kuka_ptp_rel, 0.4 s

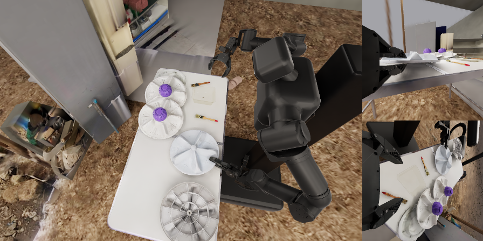R joints 53 -41 -44 -120 -12 13 70, 261 -398 171, 32 55 -77, 87 -50 0, 108. L joints 47 32 -26 -98 -76 15 44, 184 169 41, 93 -34 -15, -14 5 -99, 22. Camera 287 567 1127, 11 -50 -86, -98 -21 0

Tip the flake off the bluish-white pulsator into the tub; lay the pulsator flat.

L: PTP_REL {A1 7.04, A2 4.44, A3 1.67, A4 -12.15, A5 -0.38, A6 3.99, A7 -16.91}
L: GRIP(33.7)
